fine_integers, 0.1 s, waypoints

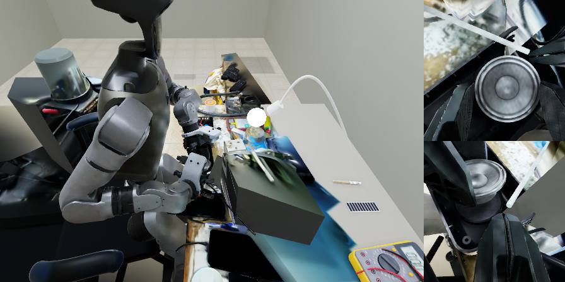R 137 -50 39, 43 73 -54, 87 -49 2, 0. L 139 -4 48, 26 -51 -82, -58 -76 29, 51. Camera 126 -465 577, 6 73 -68, 100 -8 1
13733,-5032,3894,-20723,-12260,-11550,0,13933,-393,4757,25347,-7329,5641,5129

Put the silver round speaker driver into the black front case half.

13390,-5538,3094,-21144,-12106,-11050,0,13837,-502,4088,25700,-6753,5326,3752
